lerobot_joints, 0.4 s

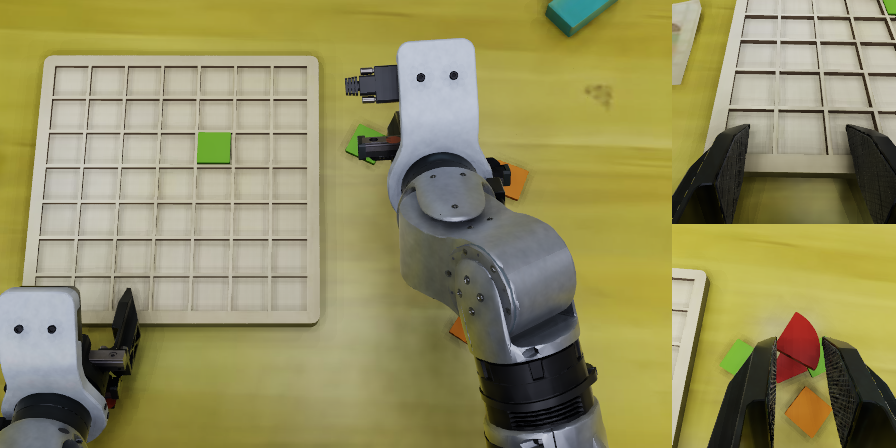R joints -42 -3 4 0 32 70 -33, 390 -77 56, 74 3 -67, 7 -100 3, 23. L joints 5 47 -26 -29 -52 18 40, 263 164 16, 84 1 -55, 1 -100 0, 53. Camera 100 -19 705, 31 0 -95, 1 -100 0
{"right_j1.pos": -42.0, "right_j2.pos": -2.7, "right_j3.pos": 3.7, "right_j4.pos": -0.5, "right_j5.pos": 31.7, "right_j6.pos": 69.7, "right_j7.pos": -33.4, "right_grip.pos": 28, "left_j1.pos": 4.6, "left_j2.pos": 47.0, "left_j3.pos": -26.4, "left_j4.pos": -29.1, "left_j5.pos": -52.0, "left_j6.pos": 17.6, "left_j7.pos": 40.1, "left_grip.pos": 65}

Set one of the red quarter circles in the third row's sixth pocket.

{"right_j1.pos": -48.3, "right_j2.pos": -1.4, "right_j3.pos": 10.6, "right_j4.pos": 5.3, "right_j5.pos": 33.3, "right_j6.pos": 73.2, "right_j7.pos": -28.0, "right_grip.pos": 20, "left_j1.pos": 5.3, "left_j2.pos": 46.9, "left_j3.pos": -27.7, "left_j4.pos": -28.3, "left_j5.pos": -52.9, "left_j6.pos": 19.3, "left_j7.pos": 40.5, "left_grip.pos": 64}
